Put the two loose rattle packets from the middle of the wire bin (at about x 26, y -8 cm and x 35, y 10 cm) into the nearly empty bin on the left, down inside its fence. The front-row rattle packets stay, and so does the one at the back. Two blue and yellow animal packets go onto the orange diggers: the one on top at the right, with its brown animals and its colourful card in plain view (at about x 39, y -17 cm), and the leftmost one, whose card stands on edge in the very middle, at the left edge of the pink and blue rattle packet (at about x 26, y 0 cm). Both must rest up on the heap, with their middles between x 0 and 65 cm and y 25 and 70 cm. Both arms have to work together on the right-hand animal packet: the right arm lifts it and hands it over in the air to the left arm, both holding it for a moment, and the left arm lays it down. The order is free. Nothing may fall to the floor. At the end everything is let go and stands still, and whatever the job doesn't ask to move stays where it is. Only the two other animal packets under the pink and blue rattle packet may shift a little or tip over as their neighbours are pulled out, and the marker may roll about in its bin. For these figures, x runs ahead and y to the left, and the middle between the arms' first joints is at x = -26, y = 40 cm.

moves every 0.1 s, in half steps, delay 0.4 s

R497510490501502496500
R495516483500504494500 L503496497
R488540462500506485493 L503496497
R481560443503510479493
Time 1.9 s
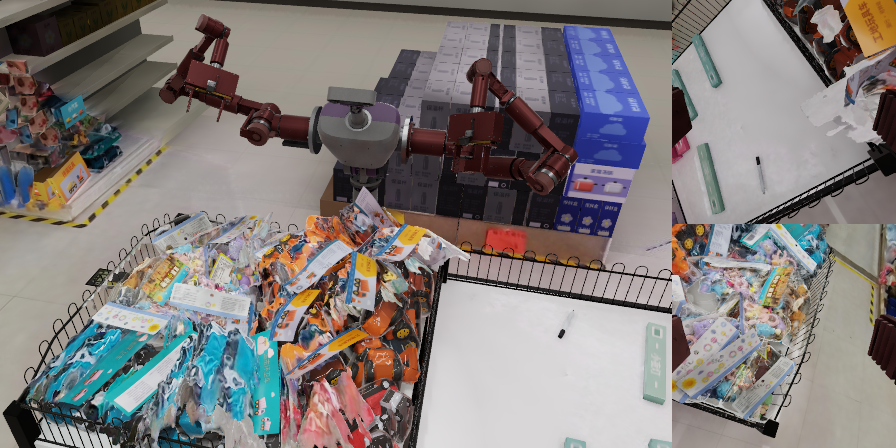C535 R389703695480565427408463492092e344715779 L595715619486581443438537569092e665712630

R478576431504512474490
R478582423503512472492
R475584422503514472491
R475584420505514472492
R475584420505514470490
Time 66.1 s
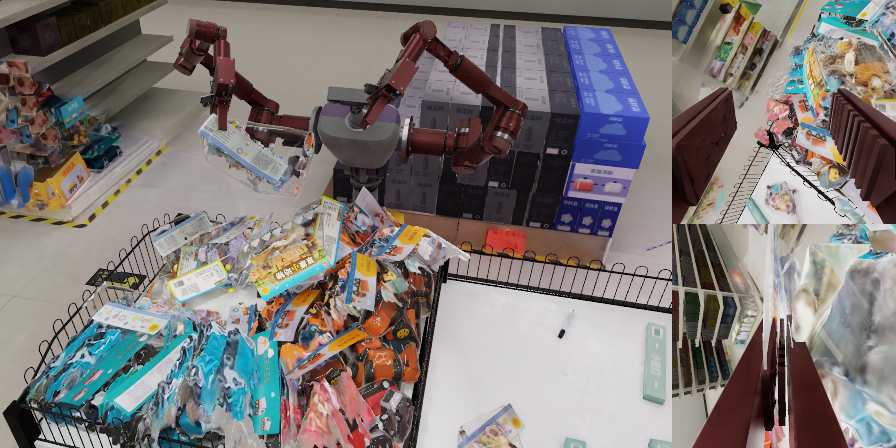C535 R424667593507554416470582549001e376666726 L516659581446556437473559576045e623678633

R558458508498504507500 L437466537501506502500
R535476505 L462480522
R515488502 L484490510
R504498501 L496498501
hold
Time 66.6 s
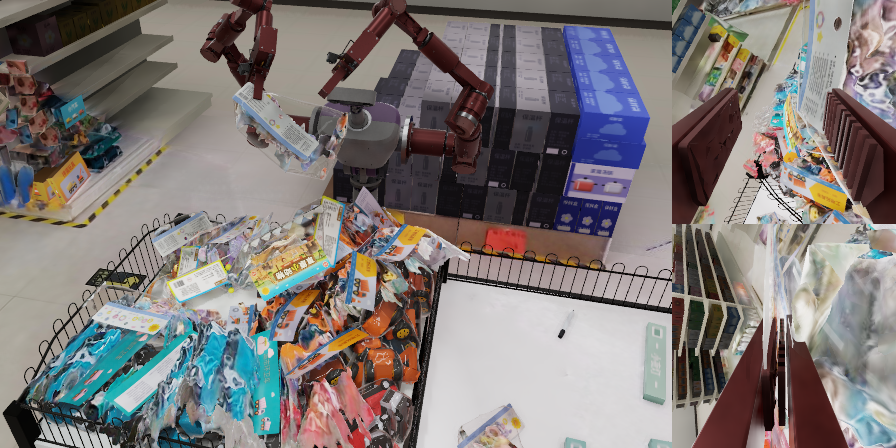C535 R447648596497551414466580549001e400654722 L491645596438555444478556580040e600668643

hold
L494508502495496503500
L488518501491492504500
L473540501479482508500
L459558502470470510500
L459558500469472508500
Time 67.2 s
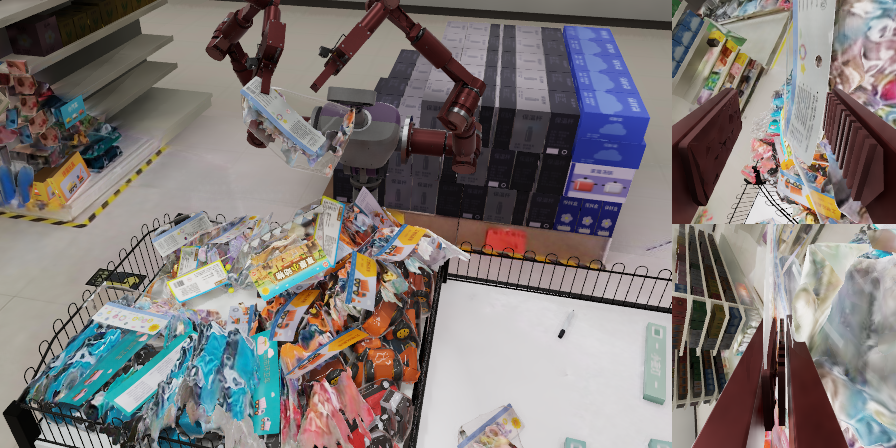C535 R452644596496550414466580548001e405652722 L485642599437554444478557579040e595666647

L464552497469474508500
L469538485482484503500
L473524476494496500500
L477516467
L478516464
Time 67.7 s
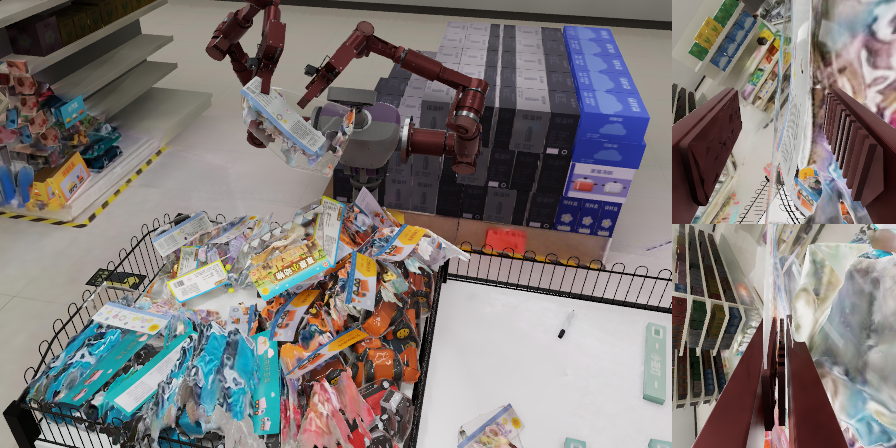C535 R452644597496550414466580548001e405652722 L478652600446537424459568561040e598667645

L481512468
L485510473
L490506486500500500460
L497502497500500500460
L500500500500500500483
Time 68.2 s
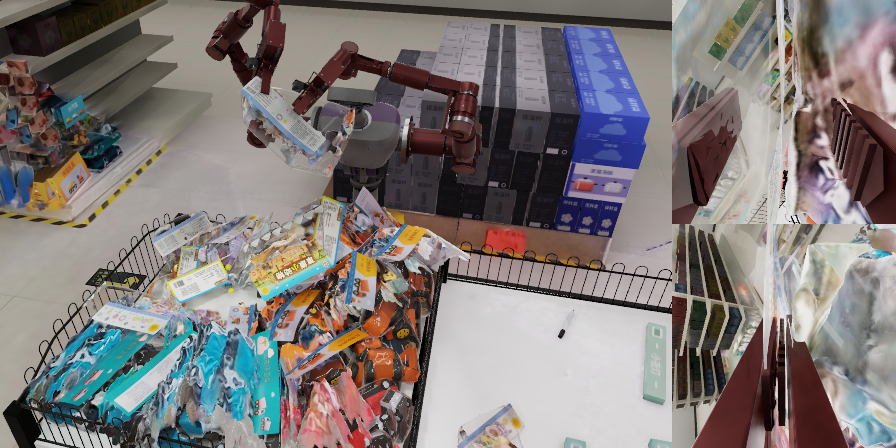C535 R452644597496550414466580548001e405652722 L470659593451529418454572552040e592669644

hold
hold
hold
hold
hold
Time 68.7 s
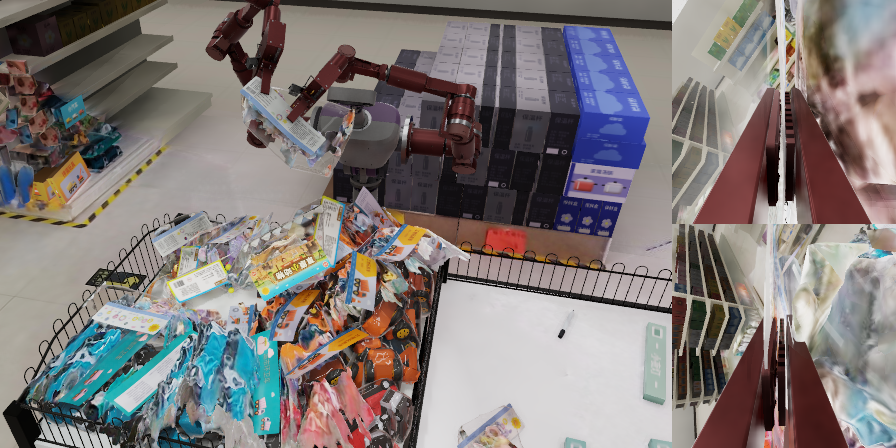C535 R452644597496550414465580548001e405652722 L469660590451529418454572552001e590670643

hold
hold
R499500498500500500527
R499500498500500500527
R500500500501500502511
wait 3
R500492515
R502484531
R504466555500500500514
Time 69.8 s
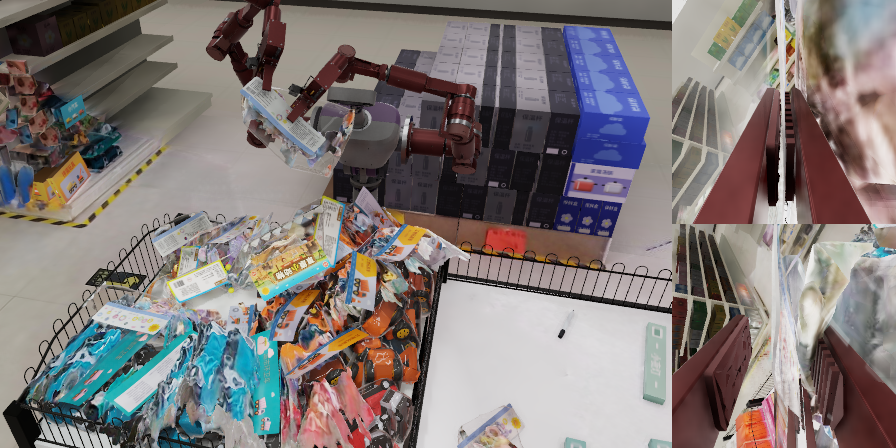C535 R452644596496550414466581548027e405652722 L469660590451529418454572552001e590670643

R505456575500500500514
R504462563500500500508
R500474541500500500505
R501488518
R501498504
hold
